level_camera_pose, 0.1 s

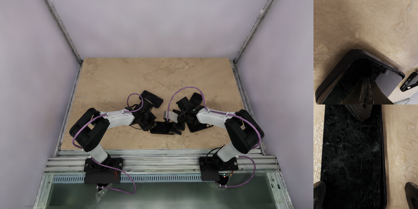R 92 935 391, -52 85 6, 11 0 99, 87. L -2 940 396, 52 85 11, 64 -48 60, 0. Camera 970, 1 87 49, 100 -1 0
R523734348448585506511500599087 L499735349552585511564452560000

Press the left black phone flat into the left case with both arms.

R524737345449586504511501599088 L500735349
